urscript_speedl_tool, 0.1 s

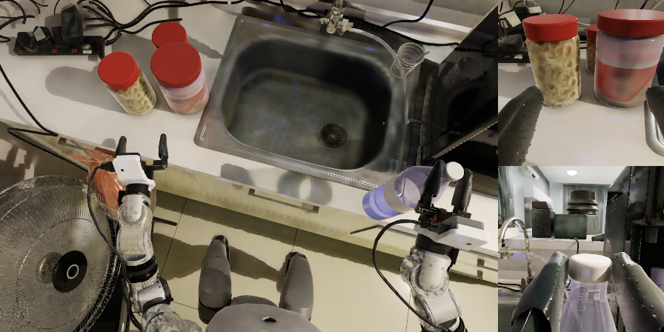R 326 480 136, 25 -33 91, 96 -2 -27, 28. L -237 649 256, -4 7 100, 100 0 4, 78. Camera 786, 0 96 29, 100 0 0

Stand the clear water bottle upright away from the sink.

speedl(in_tool([-0.012, -0.004, -0.013, 0.00, 0.03, 0.00]), a=5) # right
rq_move(255) # right
speedl(in_tool([0.000, 0.000, 0.000, 0.00, 0.00, 0.00]), a=5) # left
rq_move(0) # left
